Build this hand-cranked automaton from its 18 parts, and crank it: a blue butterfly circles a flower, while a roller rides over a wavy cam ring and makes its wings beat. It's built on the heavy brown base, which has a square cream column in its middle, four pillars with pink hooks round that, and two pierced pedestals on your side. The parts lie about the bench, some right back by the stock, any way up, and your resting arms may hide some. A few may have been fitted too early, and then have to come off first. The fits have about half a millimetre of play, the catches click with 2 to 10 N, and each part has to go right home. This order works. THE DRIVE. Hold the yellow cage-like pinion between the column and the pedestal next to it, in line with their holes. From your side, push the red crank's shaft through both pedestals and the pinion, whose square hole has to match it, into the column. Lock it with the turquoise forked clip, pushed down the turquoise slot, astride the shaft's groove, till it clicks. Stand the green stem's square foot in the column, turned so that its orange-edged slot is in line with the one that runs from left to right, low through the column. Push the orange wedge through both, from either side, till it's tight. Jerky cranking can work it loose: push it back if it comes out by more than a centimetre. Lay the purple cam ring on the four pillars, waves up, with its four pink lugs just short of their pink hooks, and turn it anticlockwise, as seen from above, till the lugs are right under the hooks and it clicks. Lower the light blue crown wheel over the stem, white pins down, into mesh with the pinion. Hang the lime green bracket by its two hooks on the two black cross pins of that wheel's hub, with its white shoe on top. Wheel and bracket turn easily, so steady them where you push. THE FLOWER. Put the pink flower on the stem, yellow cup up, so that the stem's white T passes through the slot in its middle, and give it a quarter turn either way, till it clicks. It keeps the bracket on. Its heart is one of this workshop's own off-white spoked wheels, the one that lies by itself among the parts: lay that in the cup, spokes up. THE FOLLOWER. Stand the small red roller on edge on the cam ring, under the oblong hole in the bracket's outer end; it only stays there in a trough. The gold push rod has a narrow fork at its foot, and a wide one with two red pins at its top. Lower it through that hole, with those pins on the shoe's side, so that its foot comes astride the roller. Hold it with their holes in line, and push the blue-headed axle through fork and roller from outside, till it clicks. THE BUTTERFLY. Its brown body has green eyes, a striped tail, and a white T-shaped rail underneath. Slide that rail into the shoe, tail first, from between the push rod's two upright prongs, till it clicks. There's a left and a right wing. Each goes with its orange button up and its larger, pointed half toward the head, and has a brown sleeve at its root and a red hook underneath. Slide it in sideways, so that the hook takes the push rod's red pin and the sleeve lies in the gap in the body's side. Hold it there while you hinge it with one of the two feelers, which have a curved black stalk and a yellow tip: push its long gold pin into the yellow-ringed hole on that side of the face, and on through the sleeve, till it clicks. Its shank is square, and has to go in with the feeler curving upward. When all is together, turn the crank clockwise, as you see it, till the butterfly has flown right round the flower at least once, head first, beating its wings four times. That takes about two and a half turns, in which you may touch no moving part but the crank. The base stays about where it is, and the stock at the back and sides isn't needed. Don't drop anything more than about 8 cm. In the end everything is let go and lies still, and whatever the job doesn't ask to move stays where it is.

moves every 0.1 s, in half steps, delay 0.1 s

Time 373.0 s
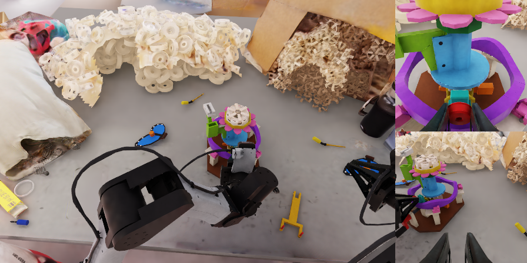C552 R584632329446520582584505554016 L528664361504523597600497496020

L500510500
L500510500
L500510500
L500508500
L500506500
hold
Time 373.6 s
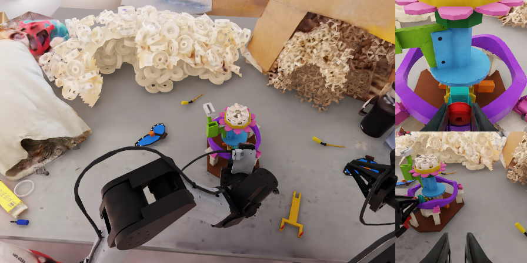C552 R584632329446520582584505554016 L528666361504524597600498496020

hold
hold
L498500500500500500514
L498502500500500500513
L498502500500500500511
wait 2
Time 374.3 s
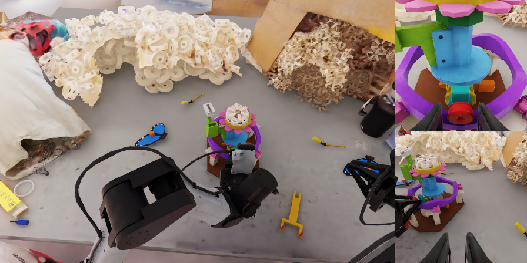C552 R584632329446520582584505554016 L528666361504523597600497496032

hold
L499498492
L499496484
L499492472
L500486465
R484518503484496503529 L497480460
R468534505471492507529 L493472459
